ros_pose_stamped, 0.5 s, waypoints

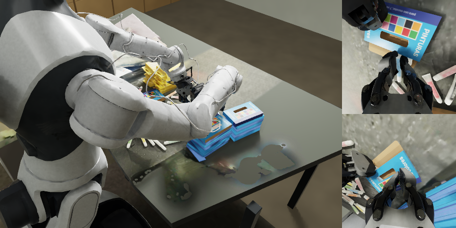R 565 -64 28, 18 34 -92, 46 -86 -23, 0. L 536 14 18, 13 -51 -85, -96 14 -23, 5. Camera -187 -634 844, 50 55 -67, 74 -67 0
right_pose: {position: {x: 0.5649, y: -0.0644, z: 0.0277}, orientation: {x: -0.956, y: -0.218, z: -0.130, w: 0.148}}
right_gripper: {position: 0.0000}
left_pose: {position: {x: 0.5356, y: 0.0135, z: 0.0180}, orientation: {x: 0.607, y: -0.747, z: 0.246, w: 0.115}}
left_gripper: {position: 0.0045}

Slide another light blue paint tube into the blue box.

right_pose: {position: {x: 0.5650, y: -0.0644, z: 0.0280}, orientation: {x: -0.955, y: -0.219, z: -0.134, w: 0.145}}
left_pose: {position: {x: 0.5341, y: 0.0121, z: 0.0162}, orientation: {x: 0.609, y: -0.746, z: 0.246, w: 0.115}}
left_gripper: {position: 0.0120}
